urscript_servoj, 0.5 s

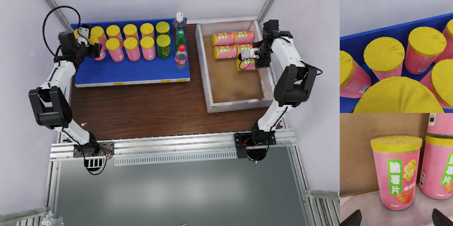R joints -6 105 85 -56 3 -96, 397 -453 111, 24 -9 -97, 97 1 24, 84. L joints 1 99 71 -9 17 12, 493 366 182, 78 -27 -57, -33 -94 0, 68. Camera -181 21 1031, 32 -1 -95, -6 -100 -1
servoj([-0.1050, 1.8412, 1.4876, -0.9699, 0.0598, -1.6838]) # right
rq_move(25) # right
servoj([0.0261, 1.7197, 1.2353, -0.1545, 0.2936, 0.2118]) # left
rq_move(68) # left

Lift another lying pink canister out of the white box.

servoj([-0.1045, 1.8394, 1.4741, -0.9619, 0.0597, -1.6839]) # right
rq_move(29) # right
servoj([0.0281, 1.7142, 1.2356, -0.1637, 0.2987, 0.2170]) # left
rq_move(96) # left
